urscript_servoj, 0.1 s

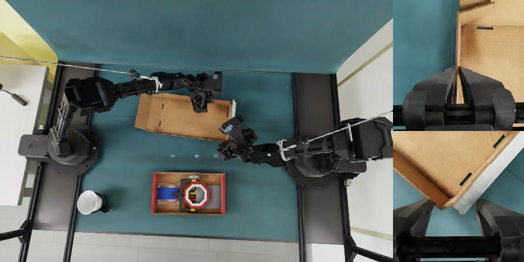R joints 4 1 47 -47 35 94, 64 -142 42, 41 30 -86, 60 -80 1, 50. L joints 29 35 -6 -31 35 52, 228 -71 42, -2 -57 -82, -100 4 0, 2. Camera -151 -23 1026, 24 1 -97, 5 -100 0
servoj([0.0749, 0.0121, 0.8142, -0.8127, 0.6085, 1.6467]) # right
rq_move(56) # right
servoj([0.4984, 0.6037, -0.1049, -0.5393, 0.6031, 0.9083]) # left
rq_move(245) # left

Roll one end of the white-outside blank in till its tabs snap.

servoj([0.0937, 0.0667, 0.7252, -0.7894, 0.7501, 1.5269]) # right
rq_move(59) # right
servoj([0.4988, 0.6137, -0.1075, -0.5322, 0.6127, 0.9074]) # left
rq_move(255) # left
